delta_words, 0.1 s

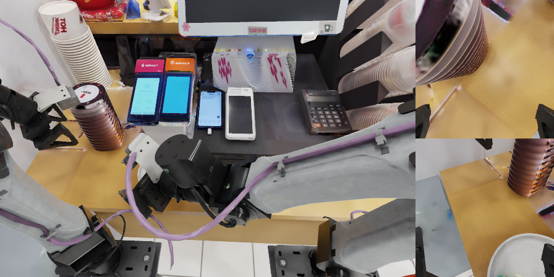R -155 412 226, -83 43 36, 43 7 90, 89. L -362 410 357, 30 92 27, 59 4 -80, 89. Camera 561, -2 79 62, 100 2 0

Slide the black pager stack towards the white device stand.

R left 7 away 32 tipaway 4 cw 4 L left 24 down 4 away 15 tipnear 3 cw 2 open 1
